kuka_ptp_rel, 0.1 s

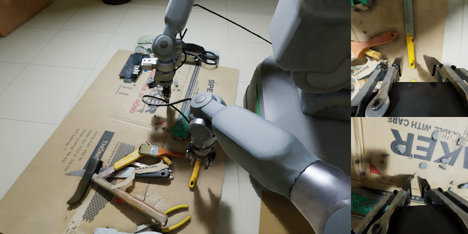R joints 1 70 -90 74 138 -22 44, 387 -79 26, 0 -1 -100, 17 -98 1, 17. L joints 60 -37 24 -108 39 35 61, 212 229 61, -1 0 -100, -97 23 1, 47. Camera 238 538 729, 11 -60 -79, -98 -18 0

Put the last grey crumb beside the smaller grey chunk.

R: PTP_REL {A1 0.01, A2 0.12, A3 -0.08, A4 -0.16, A5 0.10, A6 0.00, A7 -0.07}
R: GRIP(15.8)
L: GRIP(46.2)
